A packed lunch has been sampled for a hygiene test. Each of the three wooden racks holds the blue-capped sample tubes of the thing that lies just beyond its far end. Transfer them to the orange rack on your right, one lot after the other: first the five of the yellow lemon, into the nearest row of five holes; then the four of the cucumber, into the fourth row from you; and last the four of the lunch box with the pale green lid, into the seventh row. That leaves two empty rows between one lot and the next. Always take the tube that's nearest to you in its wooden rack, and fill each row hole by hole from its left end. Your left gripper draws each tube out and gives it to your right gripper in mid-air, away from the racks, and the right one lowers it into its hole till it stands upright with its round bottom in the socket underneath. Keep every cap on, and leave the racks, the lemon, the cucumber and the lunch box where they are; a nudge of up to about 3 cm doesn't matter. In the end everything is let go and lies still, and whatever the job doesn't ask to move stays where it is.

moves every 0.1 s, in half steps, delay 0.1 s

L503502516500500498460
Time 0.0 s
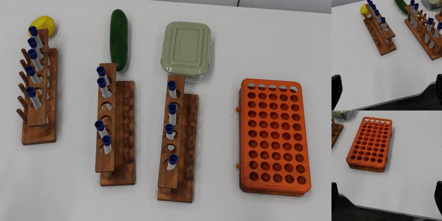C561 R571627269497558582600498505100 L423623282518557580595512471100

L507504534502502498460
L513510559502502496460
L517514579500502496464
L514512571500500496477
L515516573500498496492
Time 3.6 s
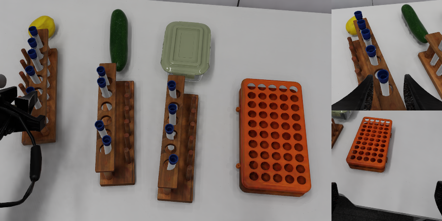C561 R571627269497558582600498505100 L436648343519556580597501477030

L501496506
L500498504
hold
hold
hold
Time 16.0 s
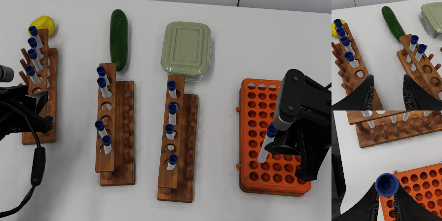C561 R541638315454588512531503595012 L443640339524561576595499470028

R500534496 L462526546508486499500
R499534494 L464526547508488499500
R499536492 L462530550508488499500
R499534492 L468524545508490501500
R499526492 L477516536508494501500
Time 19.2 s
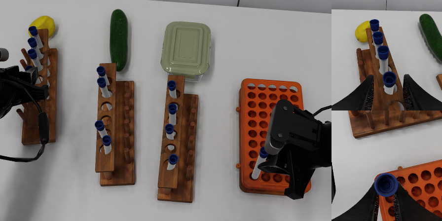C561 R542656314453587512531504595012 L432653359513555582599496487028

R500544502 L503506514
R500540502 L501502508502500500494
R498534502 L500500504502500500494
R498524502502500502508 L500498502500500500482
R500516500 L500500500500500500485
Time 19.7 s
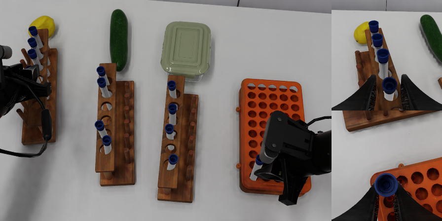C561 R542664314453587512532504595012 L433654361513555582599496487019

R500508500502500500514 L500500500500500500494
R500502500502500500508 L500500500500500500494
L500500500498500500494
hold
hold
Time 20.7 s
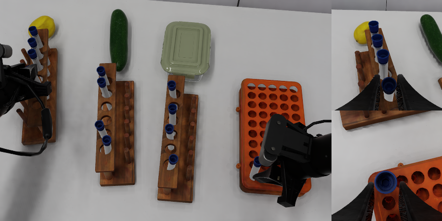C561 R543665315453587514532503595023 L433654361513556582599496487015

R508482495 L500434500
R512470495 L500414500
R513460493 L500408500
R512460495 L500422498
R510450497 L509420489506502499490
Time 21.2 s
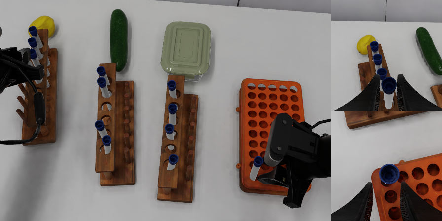C561 R544662313453587513532503595024 L433641362513556582599496487015

R510442497 L518412480510506499490
R506440497500496500500 L537418465508512499490
R502446496 L552432453504518500490
R497450494500494500500 L561446446500522502490
R493452493 L565458442496528502490
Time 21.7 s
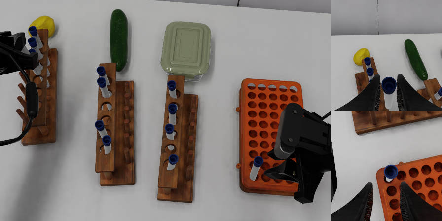C561 R545653313452587512530503595024 L438626357518553583598496481014

R489452493500494500500 L567464438494530503490
R489454493 L567468440494532503490
R483452491500494500500 L569472438494536503490
R479450488502494500500 L570474435494538503490
R481456490502494500500 L561478444496532502490
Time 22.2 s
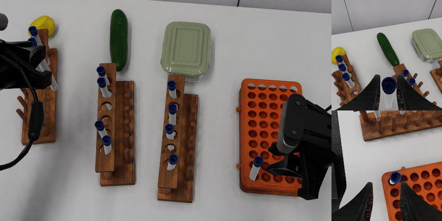C561 R543645311451586511528504596024 L450620345533557575592497461014

R477456488502494500500 L561480444496536502490
R473454486500494500500 L565480440496540502490
R479462490 L552482451496532502490
R477460488500494498500 L556482449498534502490
R471458487502494498500 L561482444498540502490
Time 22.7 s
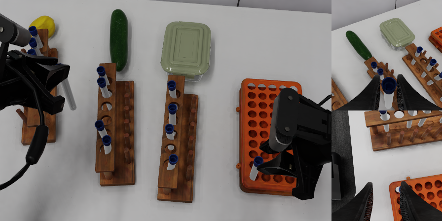C561 R538638309450586509524504597024 L462617335547561563581498441014

R462452483502492500500 L568482436498548502490
R460452482502492500500 L570480431498550502490
R458454482502494500500 L568482432500550500490
R456454480502494500500 L566484434500550500490
R456456480502494500500 L564486436500552498490
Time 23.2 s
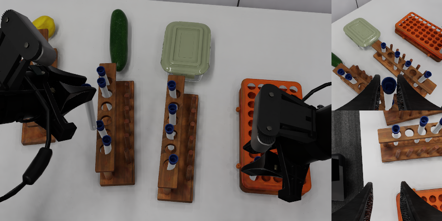C561 R529631306449586507519504598024 L474614324563563546560499420014

R454458482502494500500 L565488438500552498490
R454460482502494500500 L565492438500552498490
R452462482502494500500 L563492438500552496490
R450466484502494500500 L561492438499552494490
R453468486 L557492443499548494490
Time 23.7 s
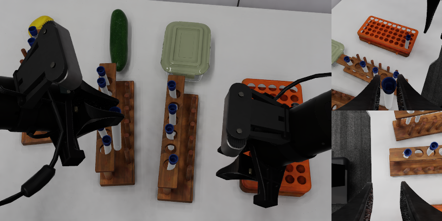C561 R519625302448585504514504599024 L486612313574563523530500405014

R467478491500496500500 L544494456499536494490
R472486497 L537494461499532494490
R472490501 L533494463499528492490
R474492502500498498500 L533494465497528492490
R476492502 L529494467497524492490
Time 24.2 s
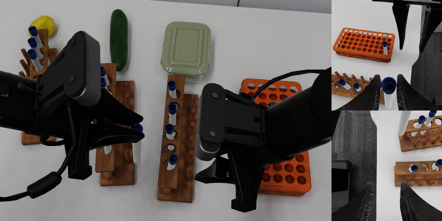C561 R511621300448585502511504599024 L493611307579560507508501400014

R482494504 L526494472497520494490
R484494505 L522494474497518494490
R485494507 L522494474497518494490
R483494508 L522496474497518494490
R485494509 L520496476497516494490
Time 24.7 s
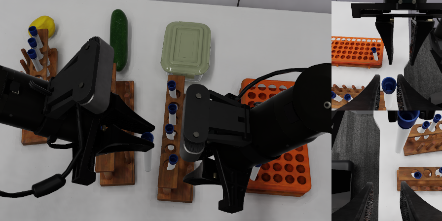C561 R508621299448586501510505599024 L496611304581559499498501400014

R487494509 L518496478497514494490
R491494511 L514494481498510496490
R493494513 L511494485498508496490
R495494512 L509496487496506496490
R497492512 L509498487496506496490
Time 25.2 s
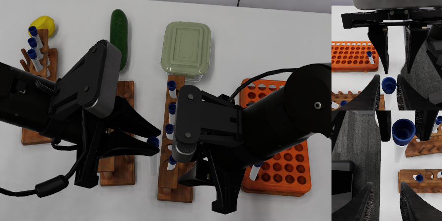C561 R506622299449586500509506599024 L498611302581558495493501400014

R497492512 L509498487496504496490
R497492510 L507498489
R497496508 L503498494
R498498504 L502500496
hold
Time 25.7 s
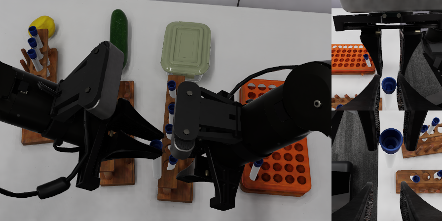C561 R506621300449586502510504599024 L499610301582556493491500400014

hold
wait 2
R490500503502498500500
R480500506
R472500505
R468500505
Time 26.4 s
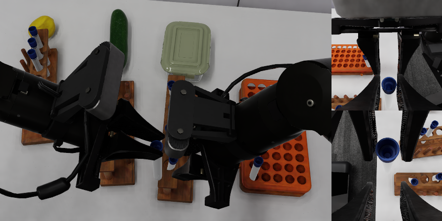C561 R504621300449586502509503600024 L499610301582556492491500400014

R470500503
R472500503
R480500502
R486500501
R494500503500500500482
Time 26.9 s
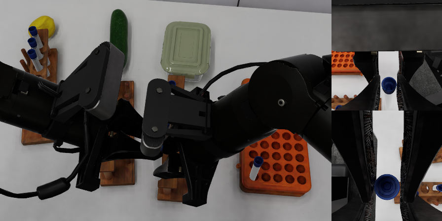C561 R498621301449586502509503600024 L499610301582556492491499400014

R498500502500500500482
R500500500500500500492
hold
hold
hold
L498500500502500500516
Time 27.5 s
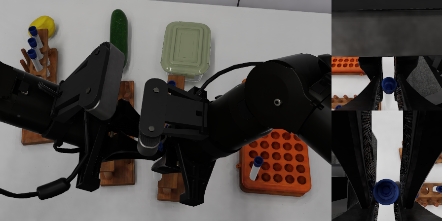C561 R498621301449586502509503600012 L499610301582556492491499400014

L498500500502500500516
L496498500500500500511
L496498502
R512500501 L487500507502490502500
R524500500 L475502512502484504500
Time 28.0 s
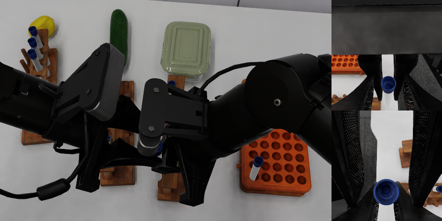C561 R498621301449586502509503600012 L499611300582557492491499400029

R542500498500502500490 L460508524503470508500
R560502499500504500490 L447512539503458510500
R572500497498506500490 L440518550503450510500
R576502497498506500490 L437520554503448510500
R578504499496508500490 L435520558503446510500
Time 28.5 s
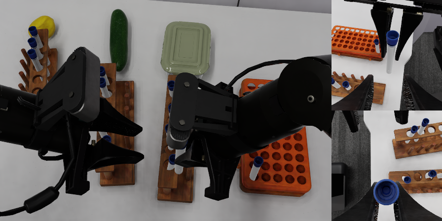C561 R507621304449586506514501599011 L491614304579561507511497401029

R576504499496508500490 L433520560503446508500
R574506501498508500490 L433522562503446506500
R572508501500508500490 L433522562504446504500
R571510504502510502490 L432522564504446504500
R571512506502510502490 L430520565506446503500
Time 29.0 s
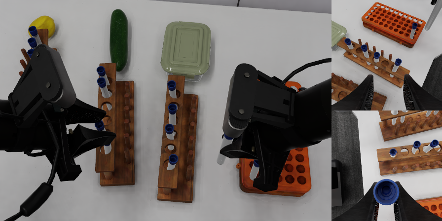C561 R523622307450586512523500597011 L479621314568566532545497411029

R569516506500510502490 L428520567506446501500
R567518508500510500490 L426520569508446499500
R542512500 L446508551508462499500
R538516501498504502490 L448508551508464499500
R542520502496504502490 L443512557508460499500
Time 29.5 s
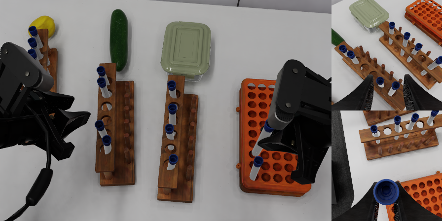C561 R536624311452586518531498595011 L467627324554567551571498429029

R536518501 L448512551508466499500
R534526501492502503490 L445518555508464499500
R532538501488500503490 L441522560508464499500
R530538497488500503490 L445520557508466499500
R522544494490500503490 L443520559510466501500
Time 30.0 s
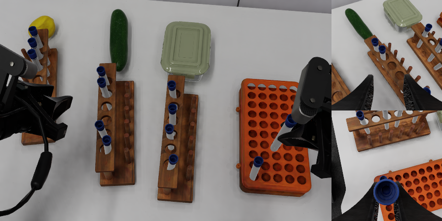C561 R545628315453586520535498594011 L457632333540566563585498448029

R515546493492500503490 L439522562510466501500
R514550497492500503490 L436524566510466501500
R508552499 L436524568512468499500
R502552498 L436524568514470499500
R497552494 L436526570514472499500
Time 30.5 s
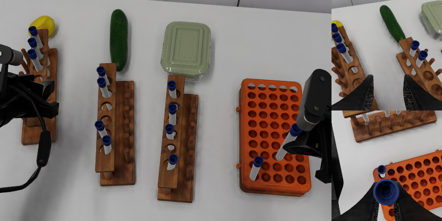C561 R548637315453587516535502594011 L445639344525564573595499469029

R497538494 L453514552512482499500
R495538494 L459514554514486499500
R495540494 L461514556514488499500
R495542492 L461514560514488499500
R493536493 L467506555514490499500
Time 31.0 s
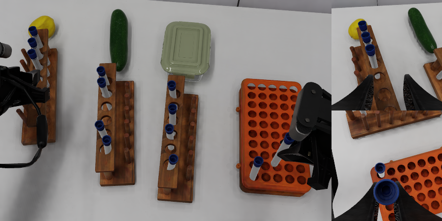C561 R548645315453587516536502593011 L435647354515561578598500482029

R493528493 L476496546514494501500
R493524491 L484494542514496501500
R495522490 L491492539512498501500
R495520490 L495492537510500501500
R495518490 L495490533510500501500
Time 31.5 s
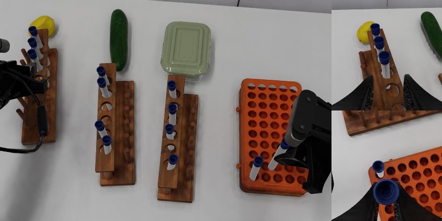C561 R548649315453587517536502593011 L432651360511559580599500486029

R493516491 L495490531510500499500
R495514488 L494486525510500499500
R495514488 L496486524510500499500
R495514488 L498488526508502501500
R495514488 L498488526508502501500
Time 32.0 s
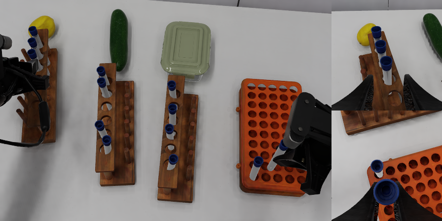C561 R548651316453587517536501593011 L432652363511559580599500486029

R495512488 L498484520508500501500
R495510488 L495484516508500499500
R495508488 L497482514508500499500
R495508488 L497482514508500499500
R495506490 L497482514508500501500
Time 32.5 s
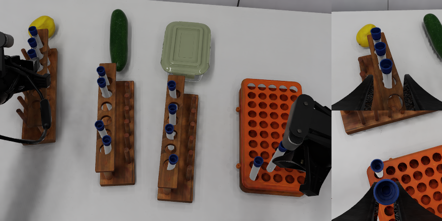C561 R548652315453587517536502593011 L432653365511558580599500486029

R497502494 L497486510506500501500
L497492506
L498496502
hold
hold
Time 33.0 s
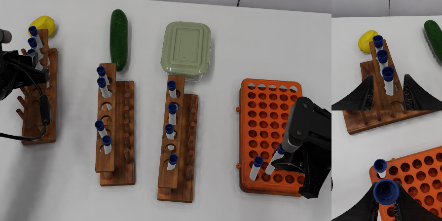C561 R548652315452586516536502593011 L432651366511556582599500487029

hold
R498508496 L501504506502498496500
R497514492 L501508510501498494500
R500520496 L501512516499496492500
R500522502 L502512518499494490500
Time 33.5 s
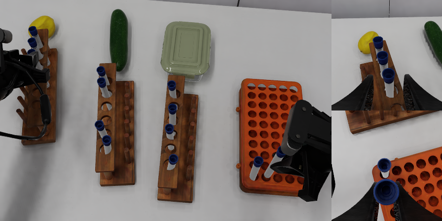C561 R547654313452586515536504593011 L432651367511555583599500487029

R503528506 L502514520499496492500
R503534506 L502514520499496494500
R503542506 L501512516
R502548504 L501508512
R502544504 L501504506500500498493
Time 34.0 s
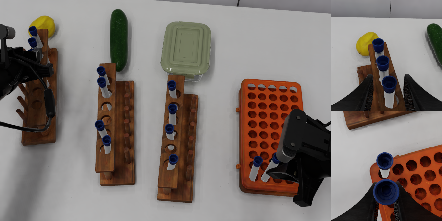C561 R547660313451586515536504593011 L432654371511555583599497489029

R502536504 L500502502500500498493
R503526506504502500508 L500502500500498498482
R502520504 L502502500500498498485
R502510504502500498514 L502502500500500498494
R504504504502500498508 L502502500498500498494
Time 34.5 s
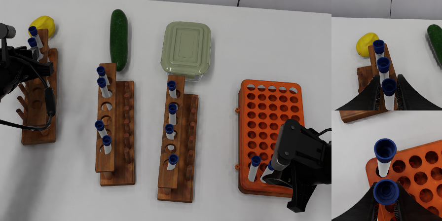C561 R547667313451586515536504593014 L432654372511555583599496489015

R504502504 L502502500498500498494
R504502504
R504502504
R504502504
hold
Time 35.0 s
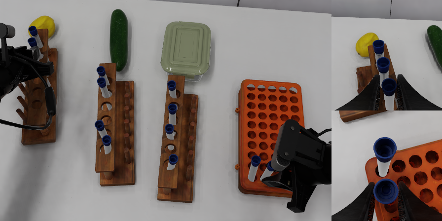C561 R547667313451586516536503593020 L432654372512555583599495489015

R502500502500500500505 L500494498
R502498500500500500505 L500486498
R506490499 L498462498
R510482497 L498436498
R514468495 L498412500
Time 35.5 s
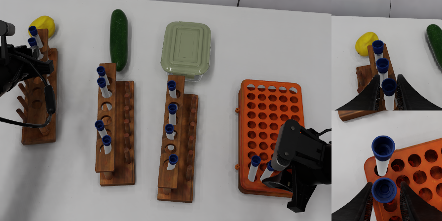C561 R548667313452586516536503593024 L432652372512556582599495489015

R514454495 L498404500
R512454495 L496418500
R508446495 L505414488506502501490
R505438493500498500500 L516408476510504501490
R499436494500496500500 L532416459508510501490
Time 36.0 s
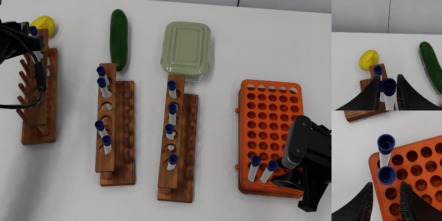C561 R550660312452586515535503593024 L432635372512555583599495488014

R497442494 L547430448502516502490
R493448493500494502500 L557446439498520500490
R493460495 L540466452496514500490
R489460493 L542474450496518500490
R487458493502496500500 L549478443494524501490
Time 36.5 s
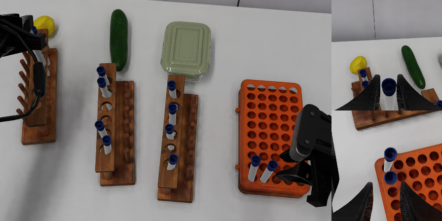C561 R549652311451586514533504594024 L440623363519554582598497479014

R483454491502494500500 L560476432492530503490
R487464493 L547484448494522503490
R483462491 L547488444494524503490
R479458490500494500500 L551486439494528503490
R477456490500494500500 L553486437494532503490
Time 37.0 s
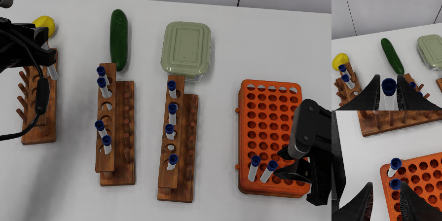C561 R546646310450586513531503595024 L450619354531557576593497464014

R473454488500494500500 L558488430494536503490
R469452487500494500500 L562486428494540503490
R475458488 L553488439496534502490
R471458487502494500500 L555488437498536500490
R467456485502492500500 L558482434500540500490
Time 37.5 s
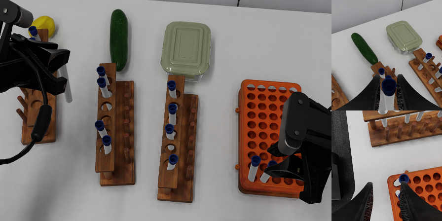C561 R540639308450586511527504596024 L461617342546562564582498443014

R473462488502494500500 L547484448500532500490
R469460487500494500500 L549484443500536500490
R462458483500494500500 L555482437502540498490
R454454482502494500500 L564480428504550498490
R452452480502494500500 L565480424504552496490
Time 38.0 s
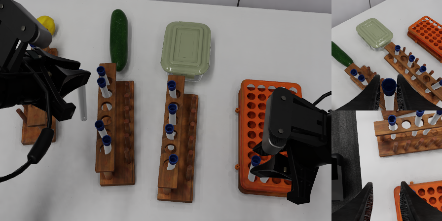C561 R533633306449586508522504597024 L471616332559563551566498425014

R452454480502492500500 L565480424503552494490
R450456480500492500500 L564480426503552494490
R448458481502492500500 L564482426503552492490
R448460483502494500500 L562484428503552490490
R448464485500494500500 L562490428503552488490
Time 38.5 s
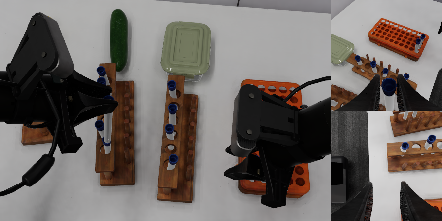C561 R522626302449586506516503599024 L483613318575560529537500407014

R451468486500494500500 L558490432501550488490
R465478491 L543492448501538490490
R469486495 L536490455499532490490
R472488497500498500500 L532492459499528490490
R472488499 L533492461499526490490
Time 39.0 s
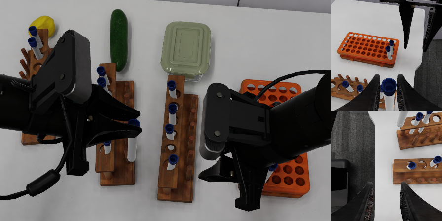C561 R513622300448585504512503599024 L492612309583555510511500401014

R476490498500498500500 L529492463499524490490
R482490502 L523492470497520490490
R484492505 L520492472497516492490
R484492505 L518492474497516492490
R484492505 L520492474497516492490
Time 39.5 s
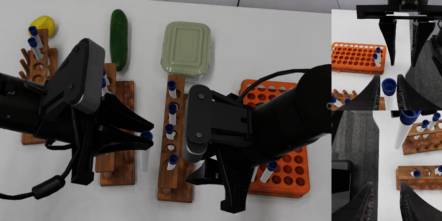C561 R509622299448586501510505599024 L496611305585552500499501400014

R487492507 L516492476497514492490
R489490509 L514492477497512492490
R489490511 L514492479497512492490
R491490511 L512494481497510494490
R493492509 L509494485498508496490
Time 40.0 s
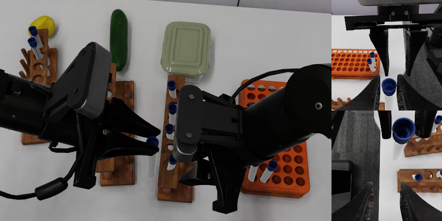C561 R506622299449586501509505599024 L498611302586550495493501400014

R497492508 L507494487498506496490
R497492508 L507494487498504496490
R497492508 L507496487498504496490
R497492508 L505496490
R499492506 L501498492
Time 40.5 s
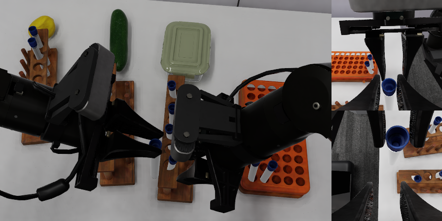C561 R506621299449586501510504599024 L499610301587549493492501400014

R498494504 L499500494
L500502498
hold
hold
hold
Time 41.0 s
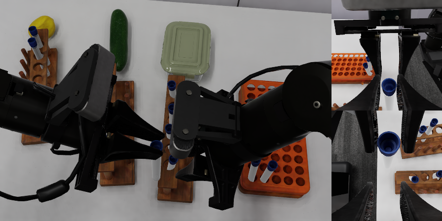C561 R506621300448586503511503599024 L499610301587548492491500400014

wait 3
R492500501
R482500504
R472502505
R468502505
R468500503
R470500503
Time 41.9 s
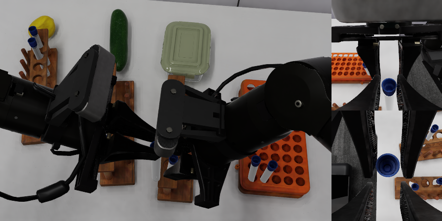C561 R501621300448586502510503599024 L499610301587549492491500400014

R480500504
R486500503
R494500503498502500482
R498500500498502500482
R500500500500500500493
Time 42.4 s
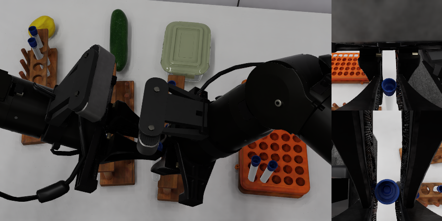C561 R498621301449586502511504599013 L499610301587548492491500400014

hold
hold
hold
L498500500500500500516
L498498500500500500516
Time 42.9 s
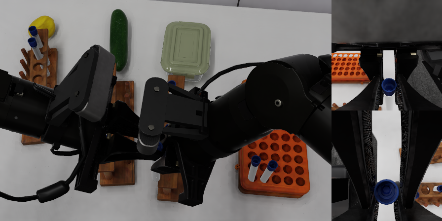C561 R498621301449586502511504599012 L499610301587548492491500400016

L496500500500500500511
L496500500
R512500499 L485502507500490504500
R524500500 L475504512501484506500
R546502498500504498490 L458512528501470510500
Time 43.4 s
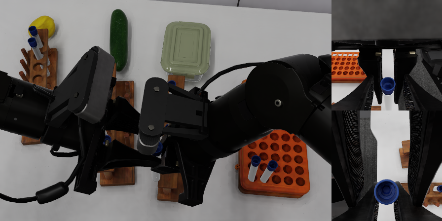C561 R498621301449586503511504599012 L499610300587549492491499400029

R566502498498508498490 L446518543501458516500
R578500499498510498490 L437524556502450518500
R582502499498510498490 L433526562499446516500
R582502499498510498490 L432526566499446514500
R580504499496512500490 L432526566499446514500
